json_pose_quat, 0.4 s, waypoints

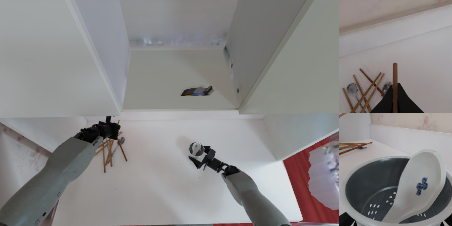R 478 -74 54, 57 82 -9, 82 -57 -1, 76. L 566 331 182, 62 -19 -76, -29 -96 0, 5. Base. Camera 163 60 943, 54 0 -84, 0 -100 0
{"right": {"position": [0.478, -0.074, 0.054], "rotation": [0.316, -0.655, -0.339, -0.597], "gripper": 0.076}, "left": {"position": [0.566, 0.331, 0.182], "rotation": [0.053, 0.927, -0.137, 0.344], "gripper": 0.005}, "base": [0.000, 0.000, 0.000]}

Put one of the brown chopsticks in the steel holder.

{"right": {"gripper": 0.063}, "left": {"position": [0.553, 0.194, 0.248], "rotation": [0.096, 0.863, -0.178, 0.462], "gripper": 0.000}}
